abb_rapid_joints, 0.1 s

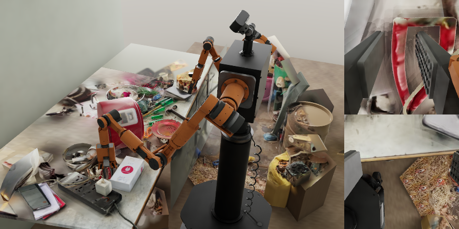R joints 123 -68 -84 -116 30 133 9, 382 -388 125, 26 4 -96, -1 -100 -4, 72. L joints -120 -87 107 -82 -11 110 -136, 545 387 25, 1 0 -100, 88 47 1, 28. Camera -250 1517 1313, 31 -77 -56, -93 -37 0
T_ROB_R: MoveAbsJ [122.6,-67.6,-84.0,-115.8,30.1,133.2,9.5], vmax, fine, tool0;
T_ROB_R: g_MoveTo 72.4;
T_ROB_L: MoveAbsJ [-120.4,-87.3,106.8,-81.7,-11.3,109.7,-135.6], vmax, fine, tool0;
T_ROB_L: g_MoveTo 28.3;

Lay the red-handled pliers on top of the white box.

T_ROB_R: MoveAbsJ [122.8,-67.9,-84.3,-115.6,29.9,133.2,9.6], vmax, fine, tool0;
T_ROB_L: g_MoveTo 28.0;
